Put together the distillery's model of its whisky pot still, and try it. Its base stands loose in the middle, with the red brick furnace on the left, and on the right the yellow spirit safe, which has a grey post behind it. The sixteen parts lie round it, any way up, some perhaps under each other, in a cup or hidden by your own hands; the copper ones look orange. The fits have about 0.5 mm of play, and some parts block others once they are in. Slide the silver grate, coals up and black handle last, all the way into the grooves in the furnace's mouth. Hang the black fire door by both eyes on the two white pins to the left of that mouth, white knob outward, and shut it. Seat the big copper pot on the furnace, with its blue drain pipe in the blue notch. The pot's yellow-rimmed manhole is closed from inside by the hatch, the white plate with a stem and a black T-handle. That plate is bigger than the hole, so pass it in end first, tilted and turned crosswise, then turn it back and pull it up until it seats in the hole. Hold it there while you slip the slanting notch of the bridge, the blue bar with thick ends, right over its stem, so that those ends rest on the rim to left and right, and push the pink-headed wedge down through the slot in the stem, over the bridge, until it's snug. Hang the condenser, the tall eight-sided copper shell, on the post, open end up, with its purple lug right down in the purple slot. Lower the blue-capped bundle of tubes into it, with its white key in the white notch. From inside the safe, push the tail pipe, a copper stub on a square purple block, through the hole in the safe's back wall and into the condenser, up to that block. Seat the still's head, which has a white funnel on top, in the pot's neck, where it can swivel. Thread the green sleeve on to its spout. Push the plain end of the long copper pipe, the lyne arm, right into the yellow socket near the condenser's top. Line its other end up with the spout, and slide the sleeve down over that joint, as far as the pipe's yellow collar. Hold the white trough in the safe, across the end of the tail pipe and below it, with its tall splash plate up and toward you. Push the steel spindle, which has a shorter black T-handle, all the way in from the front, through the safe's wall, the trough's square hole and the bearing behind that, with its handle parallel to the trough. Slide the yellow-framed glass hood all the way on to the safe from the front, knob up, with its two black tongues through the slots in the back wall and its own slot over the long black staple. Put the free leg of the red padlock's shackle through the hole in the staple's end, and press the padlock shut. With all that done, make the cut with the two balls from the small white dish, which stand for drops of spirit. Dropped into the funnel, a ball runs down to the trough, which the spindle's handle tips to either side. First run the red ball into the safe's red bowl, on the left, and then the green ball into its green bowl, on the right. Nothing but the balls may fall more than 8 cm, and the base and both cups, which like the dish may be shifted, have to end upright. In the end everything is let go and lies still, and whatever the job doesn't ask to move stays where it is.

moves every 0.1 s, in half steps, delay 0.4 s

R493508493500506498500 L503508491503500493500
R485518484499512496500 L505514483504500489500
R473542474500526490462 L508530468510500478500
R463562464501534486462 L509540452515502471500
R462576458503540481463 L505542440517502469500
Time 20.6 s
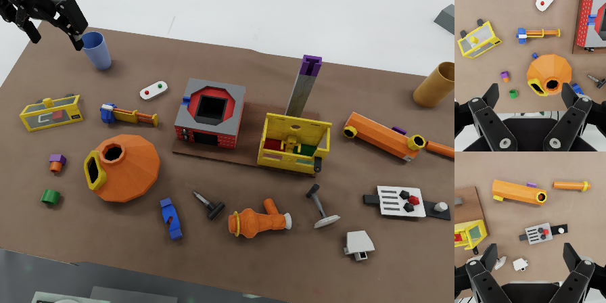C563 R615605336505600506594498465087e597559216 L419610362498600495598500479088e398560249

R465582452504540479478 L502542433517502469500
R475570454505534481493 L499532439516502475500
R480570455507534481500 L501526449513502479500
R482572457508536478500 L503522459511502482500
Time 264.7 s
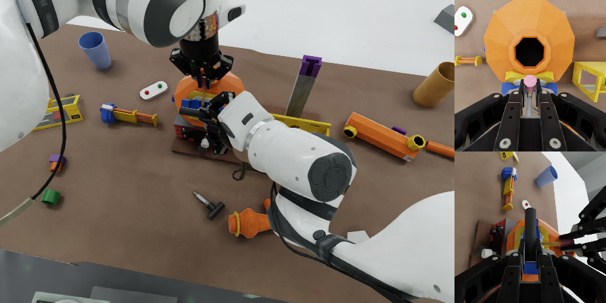C563 R488639343446554564513430570017e579564224 L489637362502600506598499481017e420567258

L496510489
L498508490
L499504496
hold
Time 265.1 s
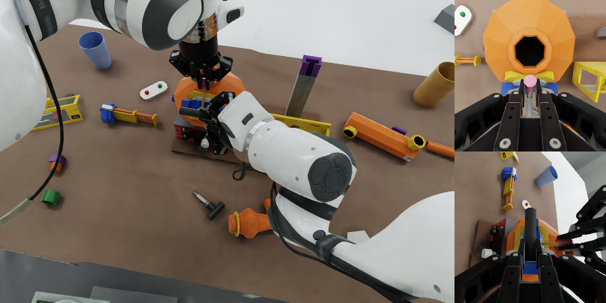C563 R488639343446554564513430570017e579564224 L489638362503600506598498481017e420566258

hold
hold
hold
L499502496
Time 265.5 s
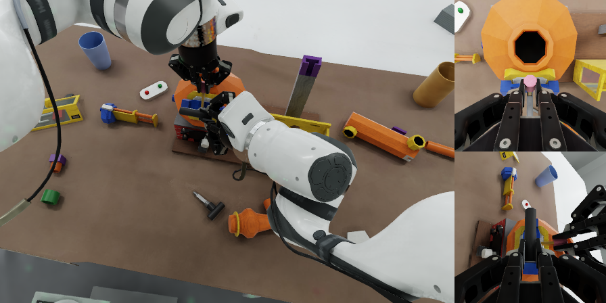C563 R488639343446554564513430570017e579564224 L488639360503600505598498481017e419566257

L497506492
L496512489
L495514485
L496512487
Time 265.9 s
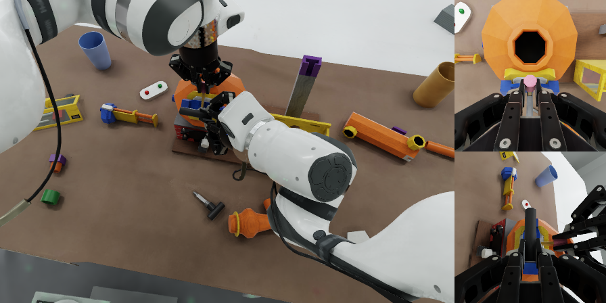C563 R488639343446554564513430570017e579564224 L488639360502600506598499481017e419566257

L496512487
L495512485
L496508487
L496510487
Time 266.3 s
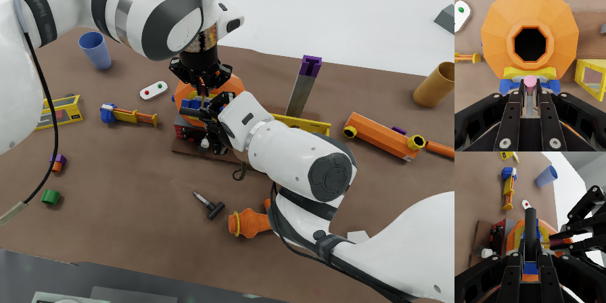C563 R488639343446554564513430570017e579564224 L488641359502600507598499481017e418565256

L495512483
L495512483
L494516479
L494520477
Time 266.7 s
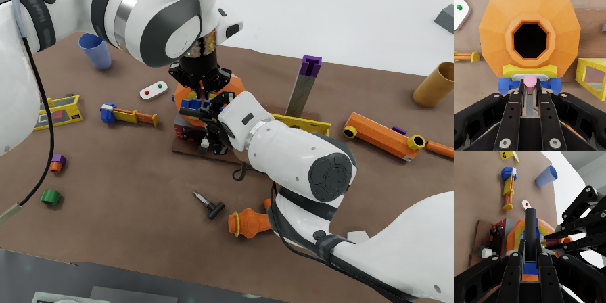C563 R488639343446554564513430570017e579564224 L488642358502600507598499481017e417565256

L494520477
L500500500500500500490
hold
hold
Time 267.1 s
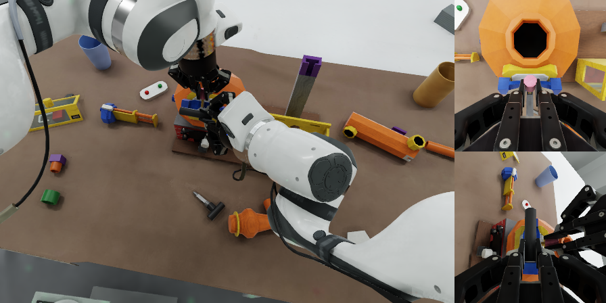C563 R488639343446554564513430570017e579564224 L488642358503600508598499481017e416564255

hold
R500500500500500500514
R500500500500500500512
R500500500500500500512
R500500502500500500506
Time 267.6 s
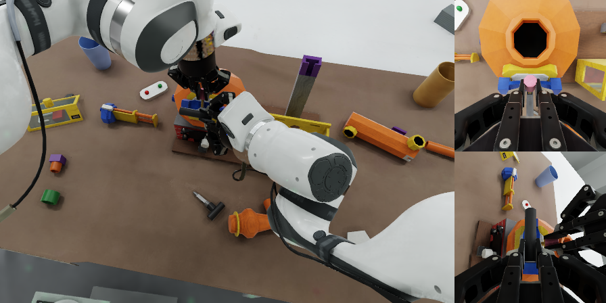C563 R488639343446554564513430570017e580563224 L488642358503600509598498481017e415564255

hold
hold
hold
hold
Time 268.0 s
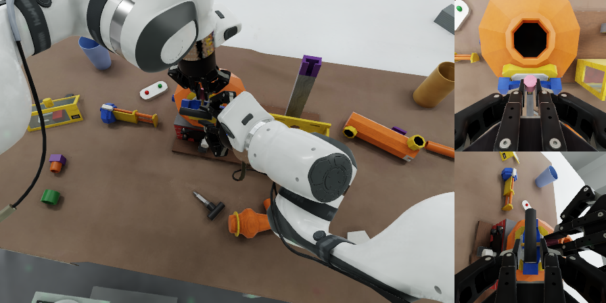C563 R488639343445554564513430570029e580563224 L488642358503600509598498481017e415564255

hold
hold
hold
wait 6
R505494493
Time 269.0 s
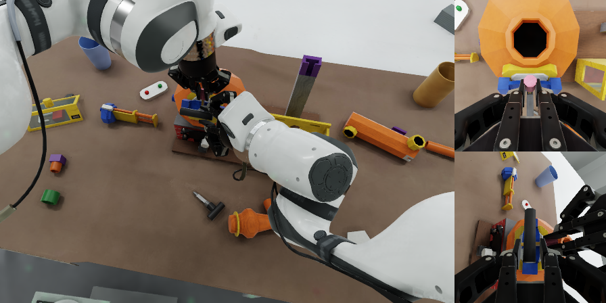C563 R488639343446554564513430570029e580563224 L488642358503600509598498481017e415564255

R513486483
R525474471
R537464459
R547458447
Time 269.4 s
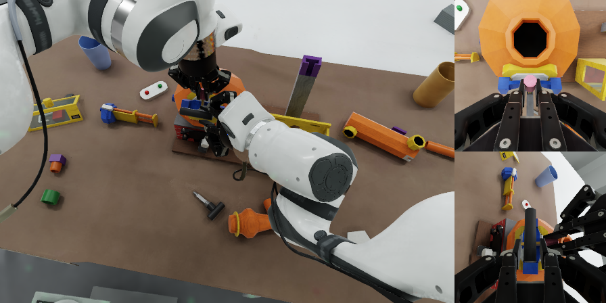C563 R488639343445554564513430570029e580563224 L488642358503600509598499481017e416564255

R554458439
R553464444
R548470451
R537482467
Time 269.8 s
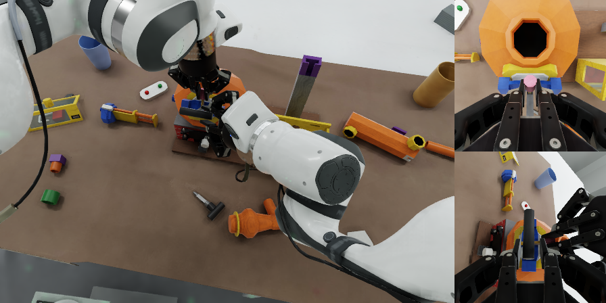C563 R489636341445553564513430570029e582562222 L488642358503600509598499481017e416564255

R522490478
R507498484
R500500490
R499498494
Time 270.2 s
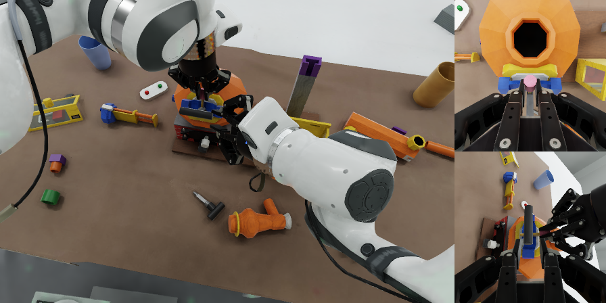C563 R496630334444552564513429569029e587560215 L488642358503600509598499481017e416564255

R498492498
R498490500
R498490500
R500494500
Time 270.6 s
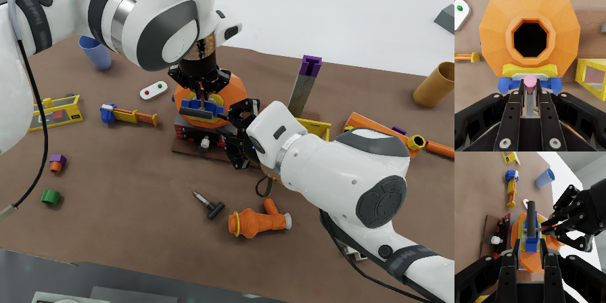C563 R498631332445553564513430570029e589559213 L488642358503600509598499481017e416564255

hold
hold
hold
hold
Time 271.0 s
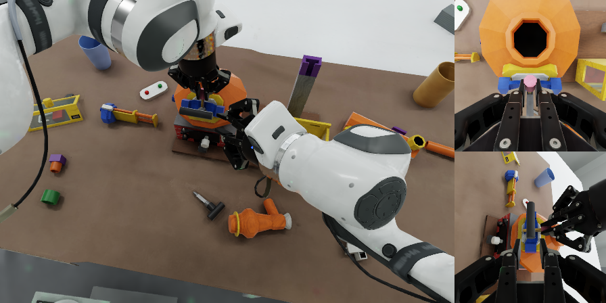C563 R497630332445553565514430570029e590559213 L488642358503600509598499481017e416564255

L499504496
L499508492
L498510490
L497514486
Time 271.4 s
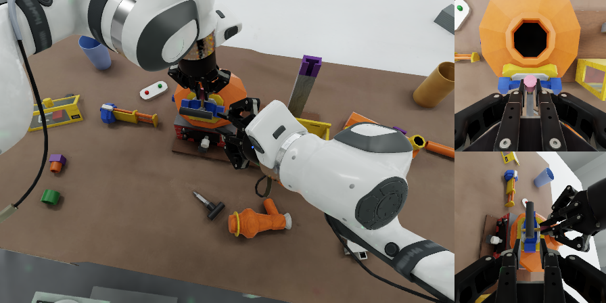C563 R498629332446553565514430570029e590559213 L488642358503600509598499481017e416564255

L497518482
L496520480
L496524476
L495526472
L495526472
L494530469
L494534465
